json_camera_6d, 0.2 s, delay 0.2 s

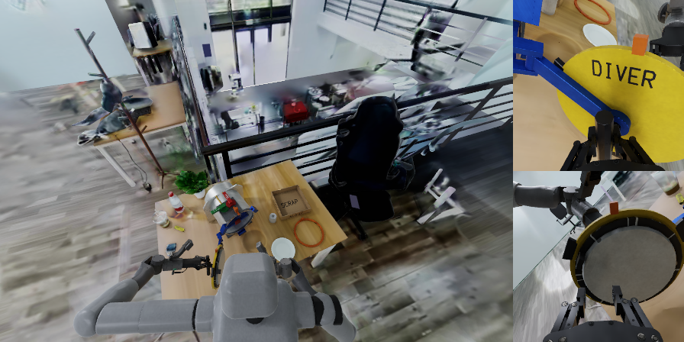R -104 503 998, -100 5 8, 7 -18 98, 33. L -266 502 1068, 88 15 45, 40 25 -88, 20. Camera 1292, -1 -65 -76
{"right": {"position": [-0.104, 0.503, 0.998], "rotation": [-0.059, -0.982, -0.177, 0.071, -0.181, 0.981], "gripper": 0.033}, "left": {"position": [-0.266, 0.502, 1.068], "rotation": [0.244, -0.956, -0.163, 0.404, 0.253, -0.879], "gripper": 0.020}}

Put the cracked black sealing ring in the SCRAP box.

{"right": {"position": [-0.152, 0.509, 0.975], "rotation": [0.042, -0.977, 0.211, 0.046, 0.213, 0.976], "gripper": 0.034}, "left": {"position": [-0.266, 0.502, 1.068], "rotation": [0.243, -0.956, -0.164, 0.404, 0.253, -0.879], "gripper": 0.000}}
